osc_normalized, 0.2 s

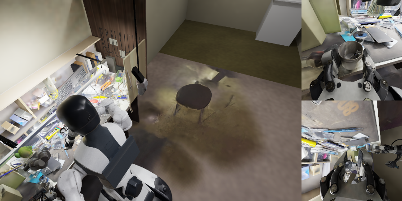R 329 74 105, 27 52 -81, -88 47 0, 29. L 279 352 37, 98 -17 -10, -17 -98 0, 59. Camera -526 269 1293, 33 -59 -74, -87 -49 0

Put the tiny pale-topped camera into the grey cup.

[0.000, 0.000, 0.000, 0.000, 0.000, 0.000, 0.50, 0.003, 0.000, -0.001, -0.004, -0.003, -0.001, -0.22]
